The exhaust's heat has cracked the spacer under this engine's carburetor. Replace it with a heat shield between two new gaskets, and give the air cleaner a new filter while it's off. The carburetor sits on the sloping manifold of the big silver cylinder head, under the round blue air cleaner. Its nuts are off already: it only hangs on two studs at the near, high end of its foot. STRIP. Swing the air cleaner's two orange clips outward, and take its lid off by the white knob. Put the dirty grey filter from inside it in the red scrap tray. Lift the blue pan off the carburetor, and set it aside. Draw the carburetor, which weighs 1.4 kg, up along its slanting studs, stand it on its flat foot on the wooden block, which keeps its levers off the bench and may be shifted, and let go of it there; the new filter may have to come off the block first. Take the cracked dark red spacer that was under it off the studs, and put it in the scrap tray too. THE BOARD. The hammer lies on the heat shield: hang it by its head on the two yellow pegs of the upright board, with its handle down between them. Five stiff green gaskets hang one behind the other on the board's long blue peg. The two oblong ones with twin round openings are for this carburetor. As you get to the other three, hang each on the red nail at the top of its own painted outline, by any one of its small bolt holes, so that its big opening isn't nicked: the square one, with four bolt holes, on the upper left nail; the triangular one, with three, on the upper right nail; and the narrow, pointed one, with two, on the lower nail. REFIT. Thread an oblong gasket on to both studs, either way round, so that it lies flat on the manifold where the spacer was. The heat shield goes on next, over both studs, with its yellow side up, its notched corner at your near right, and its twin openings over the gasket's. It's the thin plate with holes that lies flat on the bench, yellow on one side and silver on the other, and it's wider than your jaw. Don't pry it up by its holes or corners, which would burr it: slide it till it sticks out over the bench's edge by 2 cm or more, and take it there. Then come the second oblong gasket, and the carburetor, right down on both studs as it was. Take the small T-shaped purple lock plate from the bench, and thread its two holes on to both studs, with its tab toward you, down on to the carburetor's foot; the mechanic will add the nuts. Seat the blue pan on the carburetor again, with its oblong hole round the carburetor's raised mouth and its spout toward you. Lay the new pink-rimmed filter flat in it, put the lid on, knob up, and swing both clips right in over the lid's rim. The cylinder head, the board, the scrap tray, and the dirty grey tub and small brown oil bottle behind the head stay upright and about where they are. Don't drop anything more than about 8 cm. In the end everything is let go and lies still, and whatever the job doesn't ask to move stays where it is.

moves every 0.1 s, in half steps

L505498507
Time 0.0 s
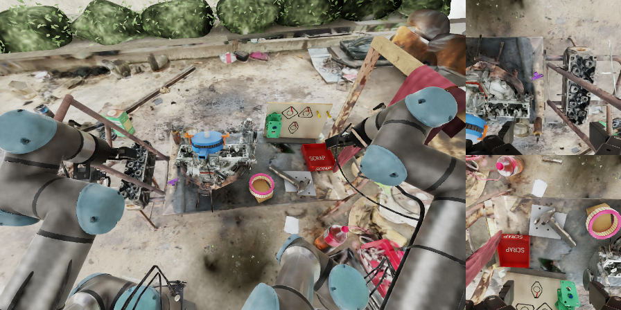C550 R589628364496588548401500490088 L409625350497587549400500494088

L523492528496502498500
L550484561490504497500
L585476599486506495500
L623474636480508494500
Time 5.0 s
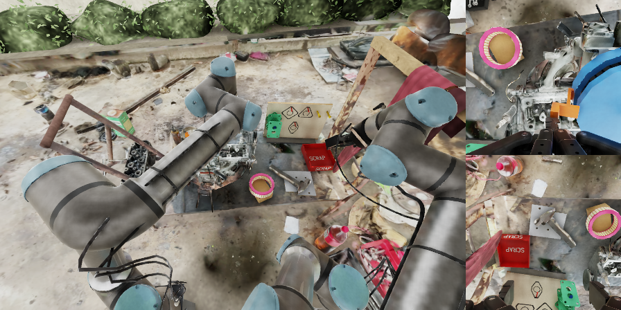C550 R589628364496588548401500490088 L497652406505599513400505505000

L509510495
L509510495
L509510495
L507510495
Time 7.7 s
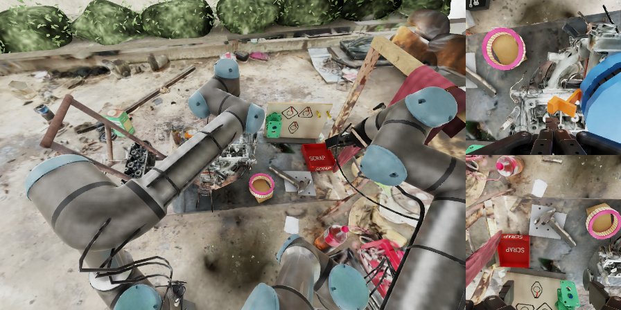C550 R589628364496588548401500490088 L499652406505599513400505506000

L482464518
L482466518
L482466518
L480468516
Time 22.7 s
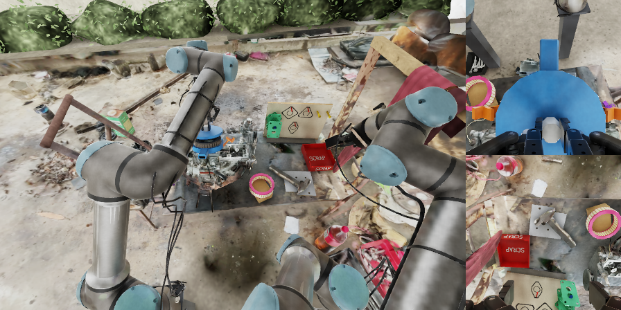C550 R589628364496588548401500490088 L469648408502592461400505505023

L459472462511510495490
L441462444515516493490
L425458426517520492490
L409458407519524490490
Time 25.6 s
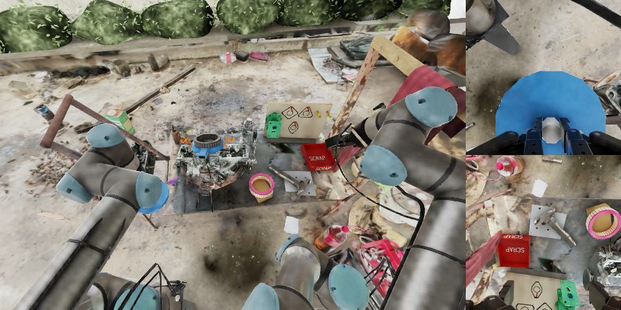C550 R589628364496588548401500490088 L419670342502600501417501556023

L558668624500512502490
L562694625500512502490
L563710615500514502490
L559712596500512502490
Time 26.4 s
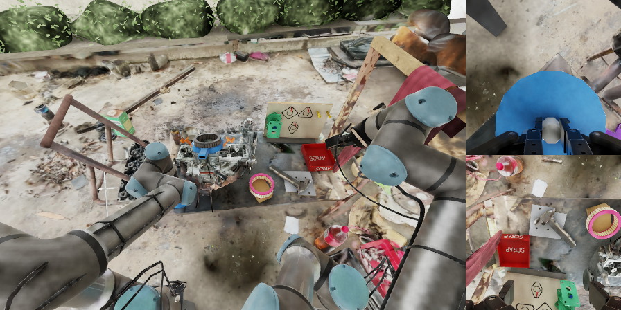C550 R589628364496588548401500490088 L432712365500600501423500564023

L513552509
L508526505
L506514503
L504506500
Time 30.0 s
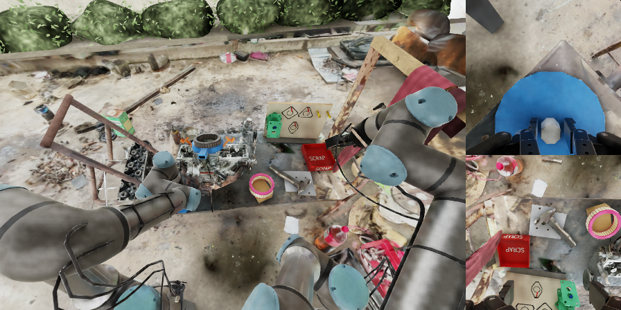C550 R589628364496588548401500490088 L433726365500600500424501565035

L500468500
L500460500
L500462500
L500460500
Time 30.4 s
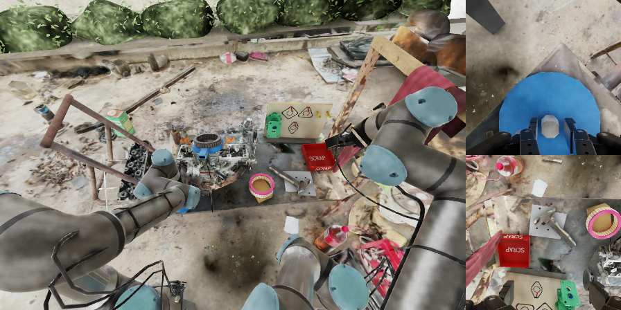C550 R589628364496588548401500490088 L433722365500600500424501565035

L500460500
L502468500
L502478500
L502486500
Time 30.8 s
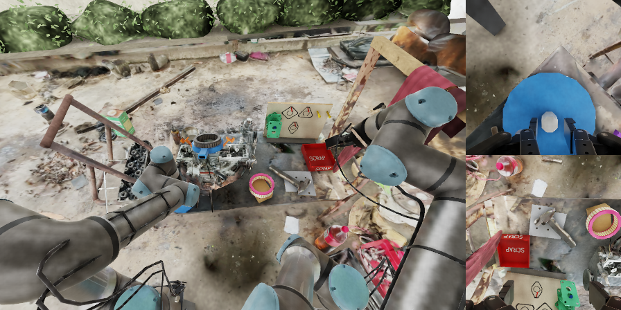C550 R589628364496588548401500490088 L433718365500600500424501565035

L502492502
L500496502
hold
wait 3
L501470514506494497500
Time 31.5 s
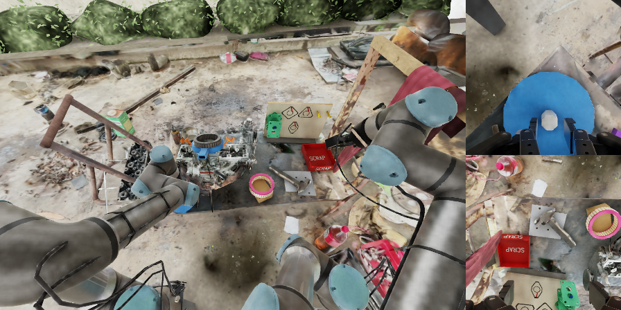C550 R589628364496588548401500490088 L433717366500600500424500565035

L502388546523482488500
L494270580544466476500
L495284572542470478500
L481188573557460467500
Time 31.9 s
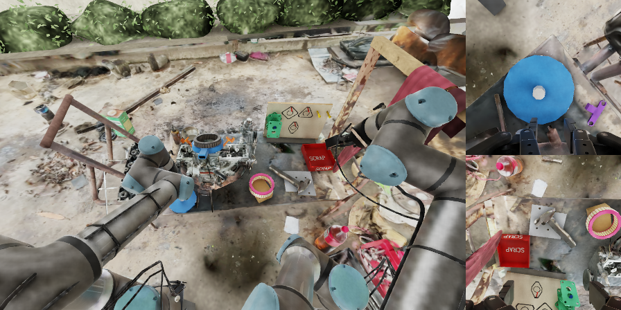C550 R589628364496588548401500490088 L433702372505599511419498558035

L481254548543470474500
L469186531553462467500
L473258513541472476500
L464226495545468472500
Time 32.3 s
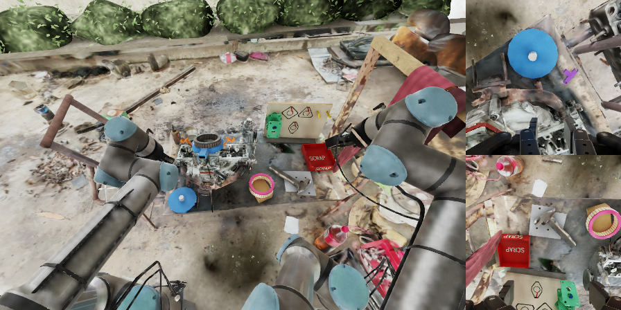C550 R589628364496588548401500490088 L430664378515593535410498544035

L471296487534478479500
L474318479530480481500
L482378482519488488500
L487422487513492491500
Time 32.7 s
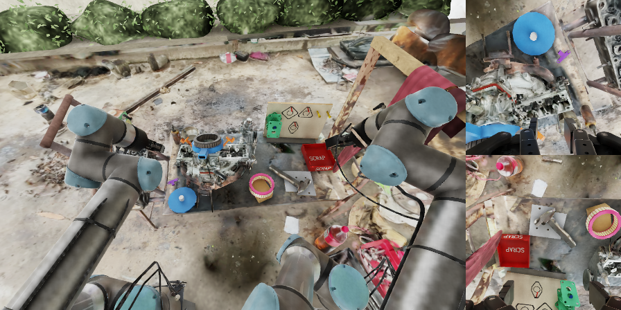C550 R589628364496588548401500490088 L427642377518586548407500536035

L493458493507496495500
L496480496
L498492498
hold
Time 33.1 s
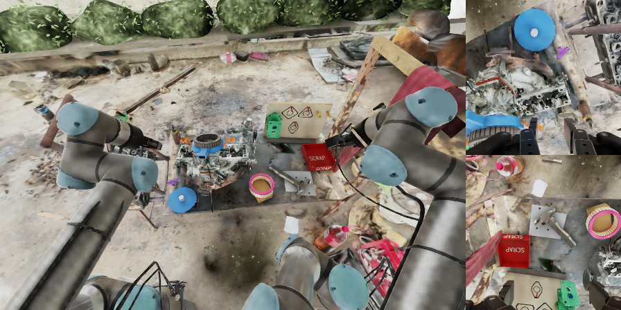C550 R589628364496588548401500490088 L426638376519585550406500535035

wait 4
R498498502498498500500
R491490509496490498500
R482480522492476495500
R468468537487460493500
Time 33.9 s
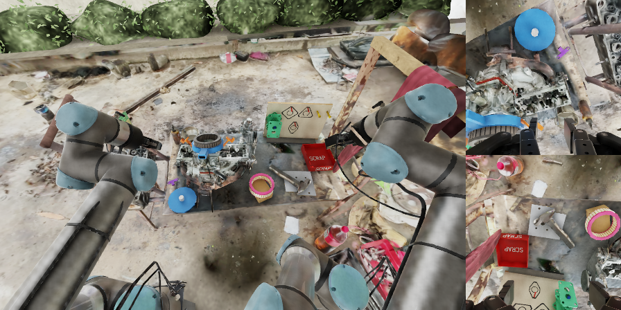C550 R588627365494588546401501486088 L426638376519584550406501535035

R452458556481444488500
R435452574475428486500
R415450592472412481500
R391454610470398479500
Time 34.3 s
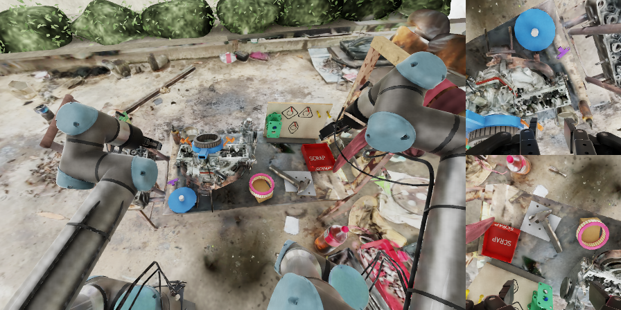C550 R581621373488593535409504459088 L426638376519585550406501535035

R364464623466384477500
R332478633466374477500
R302496636464366474500
R271518629464360474500
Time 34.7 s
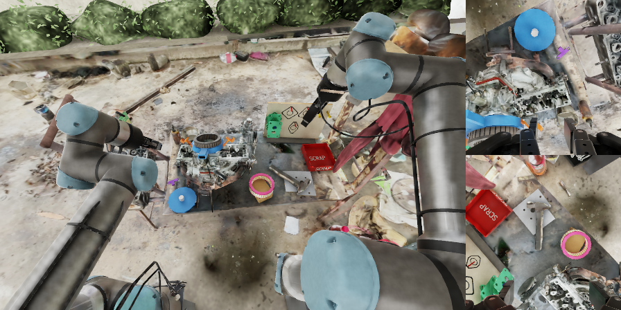C550 R563618388485598514441503419088 L426638376519585550406501535035

R314522597472392479500
R293538582472390479500
R273554566472388479500
R242572553470378477500
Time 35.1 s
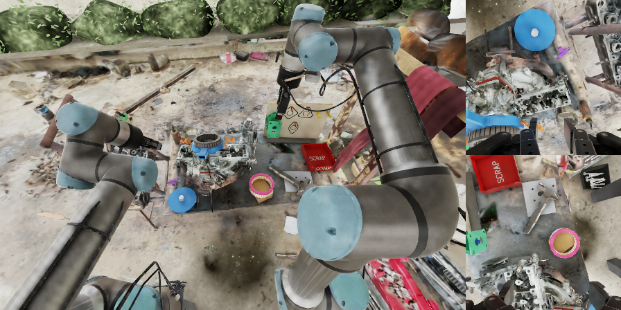C550 R538622399491600496485495401088 L426638376519585550406501535035

R290562536478404482500
R277576519478402482500
R275584500477402484500
R265594483476400482500
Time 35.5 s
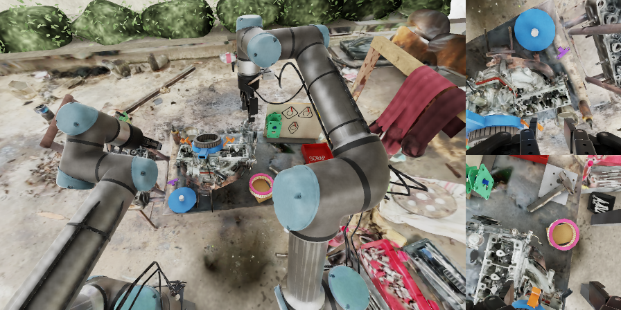C550 R511630403504599485527484405088 L426638376519585550406501535035

R315576480481422486500
R324578469481426486500
R345574463483436488500
R361568460485442489500
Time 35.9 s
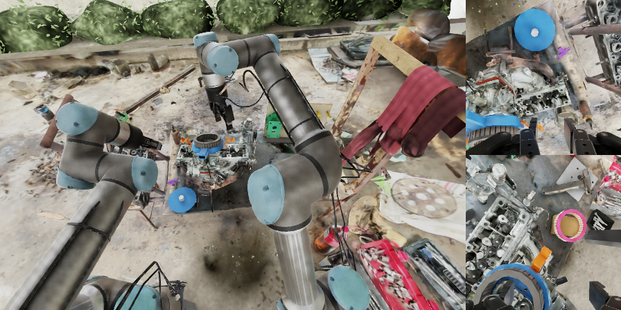C550 R489640400515597480554475420088 L426638376519585550406501535035

R391556465489454491500
R426538475493470493500
R457524484494482495500
R477512492498490498500
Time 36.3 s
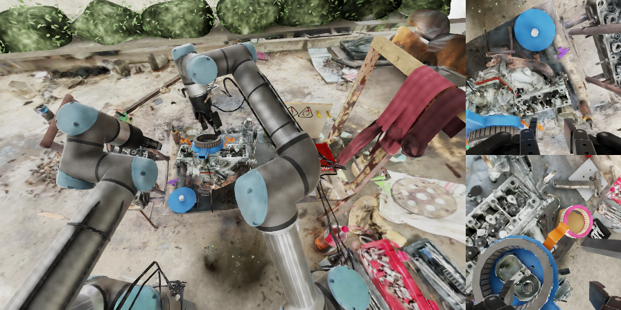C550 R479645397521595479564470430088 L426638376519585550406501535035

R488506495
R494504497
hold
hold
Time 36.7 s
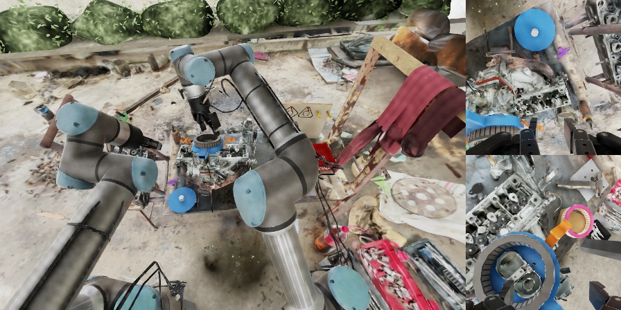C550 R477646396522595479566470431088 L426638376519585550406501535035

hold
hold
hold
hold
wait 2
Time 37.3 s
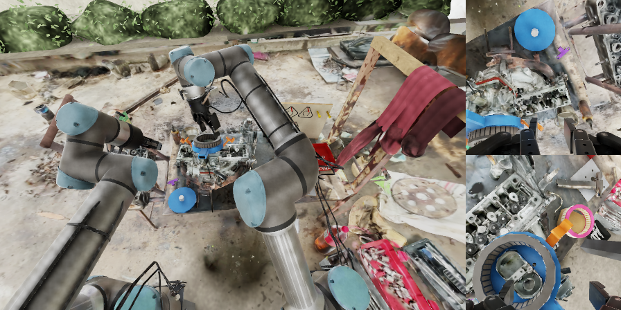C550 R477646396522595479566470431088 L426638376519585550406501535035

R502502500500500500469
R504506498500500500469
R504512496500502500460
R506516497500502500460
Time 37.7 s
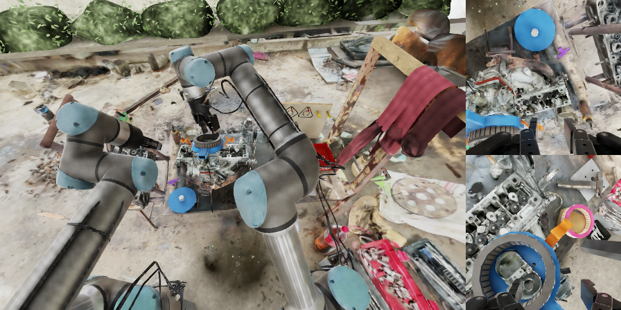C550 R477647396522595479566470431064 L426638376519585550406501535035

R509524495500502500461
R509532493500500500476
R509538493500500500485
R509542491500500500486
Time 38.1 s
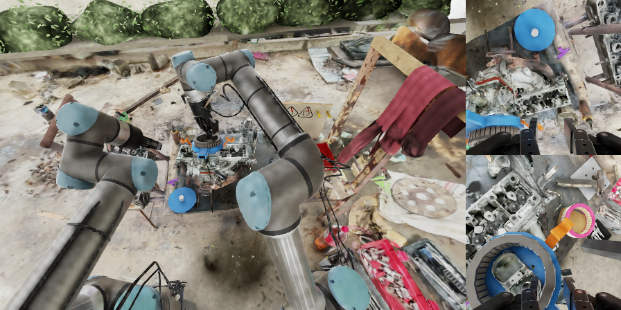C550 R478650395522595479566470431033 L426638376519585550406501535035

R509536493
R509532493
R507528495
R506522497
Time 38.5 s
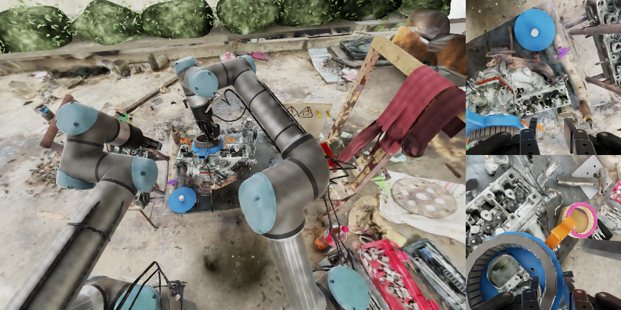C550 R479654394522595479566470431033 L426638376519585550406501535035

R504516496
R502510498
R502506500
R502502500500500500468
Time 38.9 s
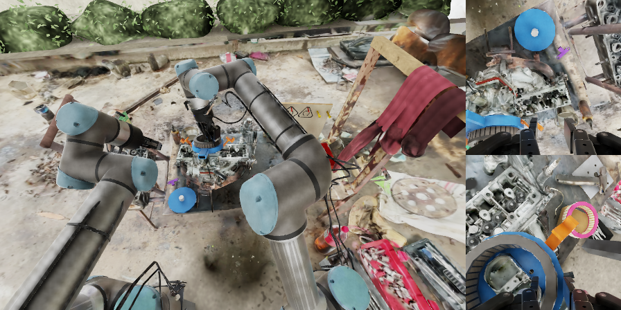C550 R479656394522595479566470431033 L426638376519585550406501535035

R502502500500500500468
R502500500500500500468
hold
R500500500500500500484
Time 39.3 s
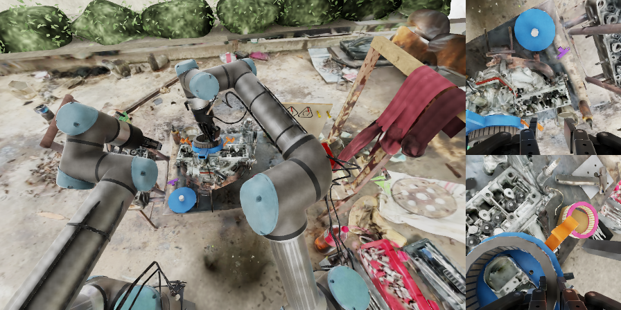C550 R480656394522595479566470431015 L426638376519585550406501535035

R500500500500500500486
R500500500500500500486
R500500500500500500486
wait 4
R500492504
R499486506
R499474510
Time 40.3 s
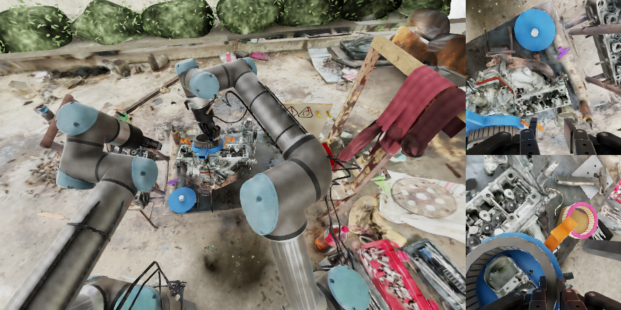C550 R480655394522595479566470431015 L426638376519585550406501535035

R499468514
R499472512
R501468508
R502464504
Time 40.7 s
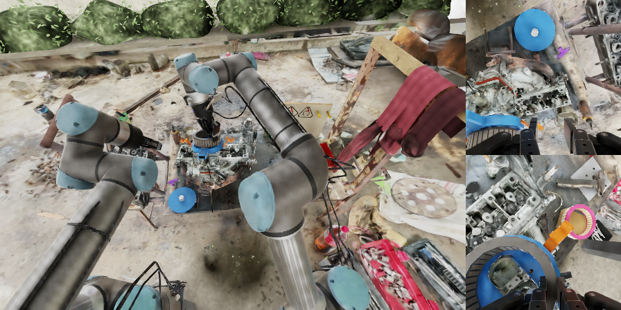C550 R480651395522595479566470431015 L426638376519585550406501535035

R504466502
R506462499
R507462495
R509462493
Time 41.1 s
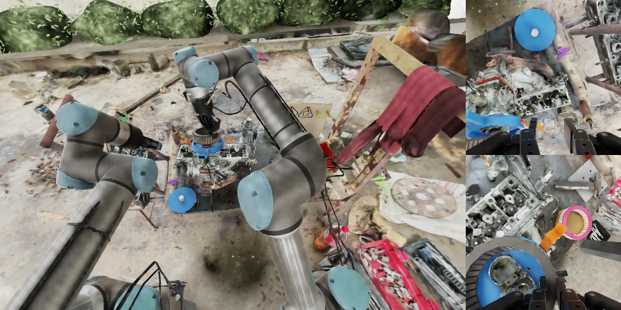C550 R480647395522595479566470431015 L426638376519585550406501535035

R509460491
R509462489
R507472491
R505482494
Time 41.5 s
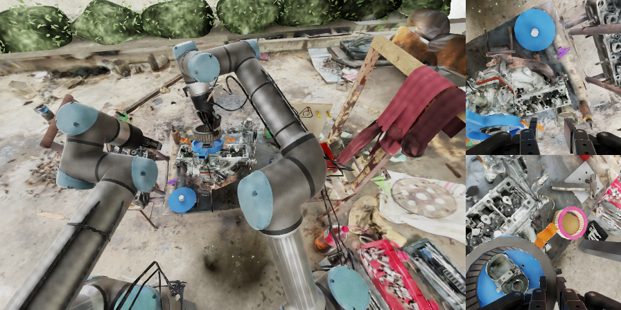C550 R481641394522595479566470431015 L426638376519585550406501535035

R502490496
R502494498
hold
hold
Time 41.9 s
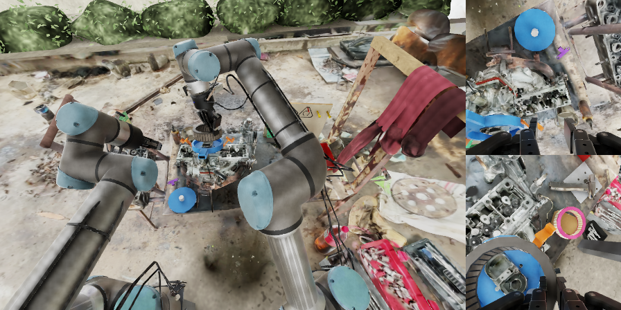C550 R482640393522595479566470431015 L426638376519585550406501535035

hold
R529494513502510500490
R600476542511538495490
R702456568521576490490
R689460562519572490490
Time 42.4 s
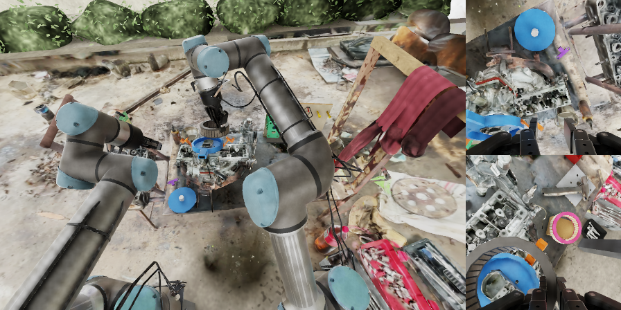C550 R492638398521596480555471422015 L426638376519585550406501535035

R763450564528600485490
R705462544521578488490
R754458533526596484490
R766460518526602482490
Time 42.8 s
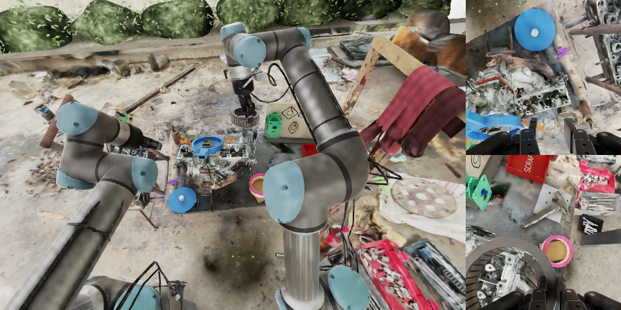C550 R520632404519596482521478405015 L426638376519585550406501535035

R714470509521582486490
R681476497517570488490
R615486495511544493490
R569492495506528497490
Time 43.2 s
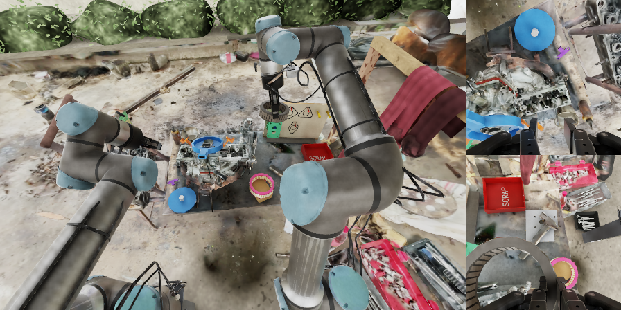C550 R543629405519597484490485402015 L426638376519585550406501535035

R537496495504514498490
R518500498502508498490
R508500499
R504502500
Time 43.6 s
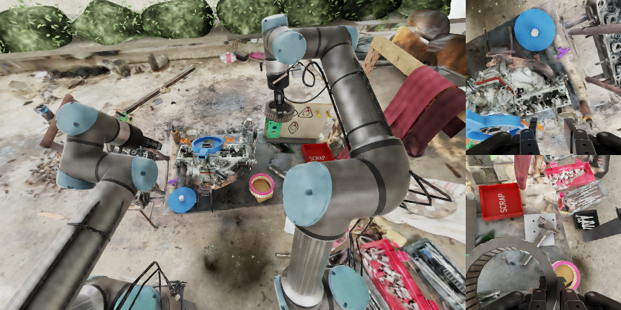C550 R546629404519597484486486402015 L426638376519585550406501535035

hold
hold
R507510509
R527538529502506500490
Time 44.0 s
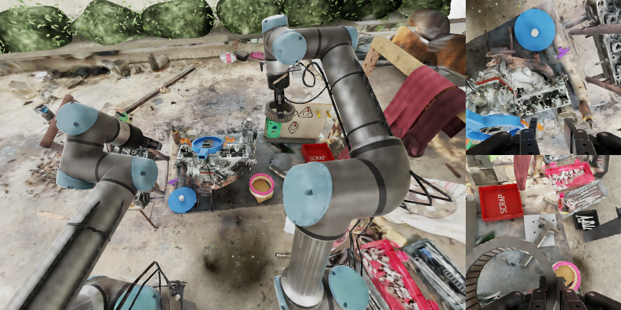C550 R547629404519597484485487402015 L426638376519585550406501535035

R561582556504514498490
R602636584504524496490
R647688605507532495490
R624662584505528494490
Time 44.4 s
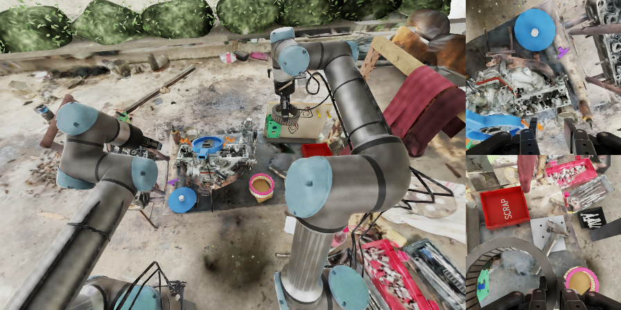C550 R557642413519597485476489403015 L426638376519585550406501535035

R655692581507532495490
R678718569509538493490
R648678550507530495490
R671702537507534493490
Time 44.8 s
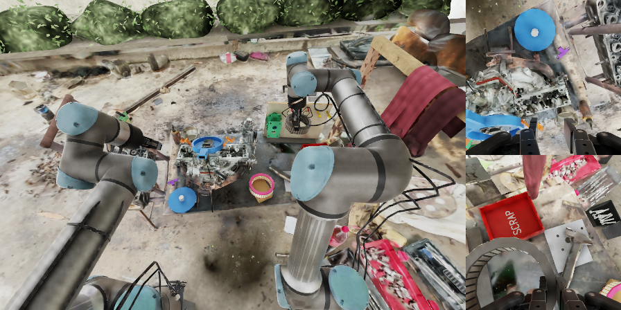C550 R576665422519597485463493407015 L426638376519585550406501535035

R683714516507538493490
R646672506505530494490
R654680491507532493490
R645672476505530492490
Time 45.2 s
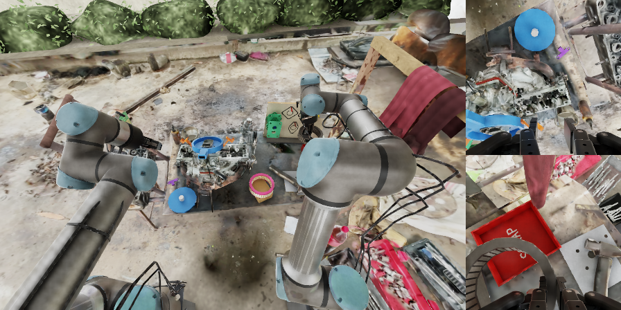C550 R596687424520597485450497413015 L426638376519585550406501535035

R636660469505528492490
R610630468505524494490
R573590475502516496490
R544554484502510498490
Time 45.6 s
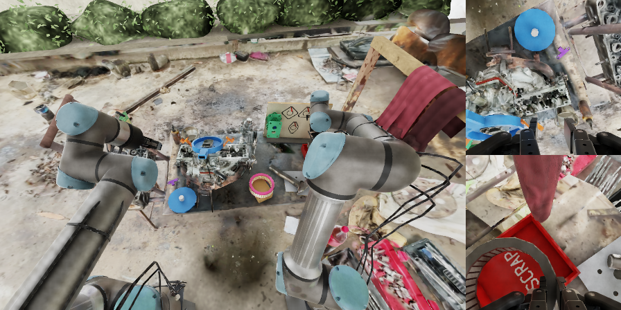C550 R609703420521597485441500419015 L426638376519585550406501535035

R521530492
R510516497
R504510498
R502506500
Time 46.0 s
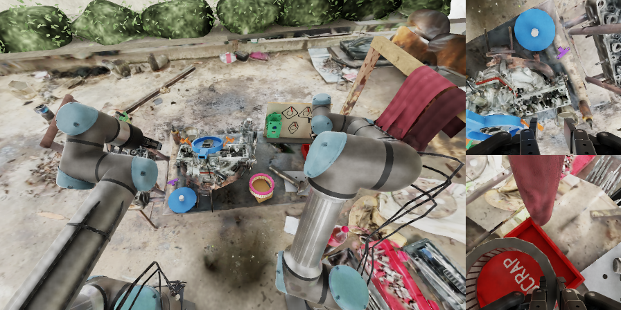C550 R612706419521597485440501420015 L426638376519585550406501535035

R500504500
hold
hold
hold
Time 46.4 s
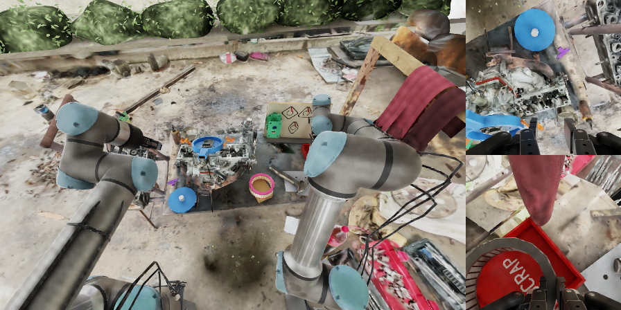C550 R612706419521597485440501420014 L426638376519585550406501535035

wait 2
R498510500
R500522500
R500522500
R498532500
R498538500
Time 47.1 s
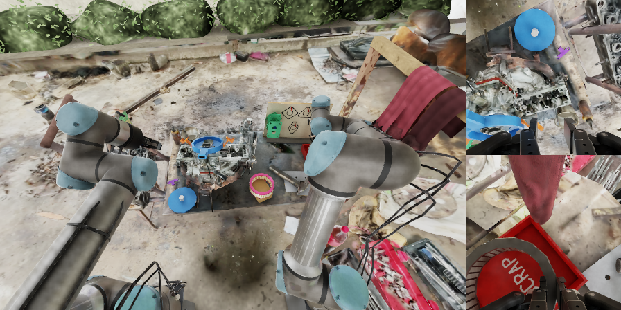C550 R612709419521597485440501420014 L426638376519585550406501535035

R498542500
R498538500
R500540500
R500542500
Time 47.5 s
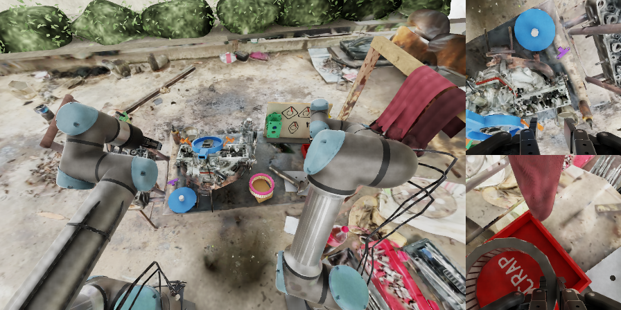C550 R611714420521597485440500420014 L426638376519585550406501535035

R500542498
R500542498
R500538498
R500530498
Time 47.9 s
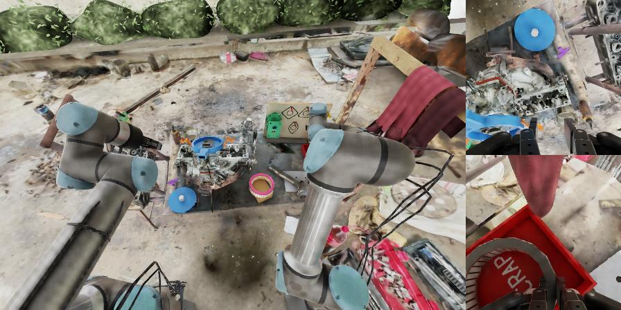C550 R611718419521597485440501420014 L426638376519585550406501535035

R500524500
R500516500
R500510500
R500506500500500502514
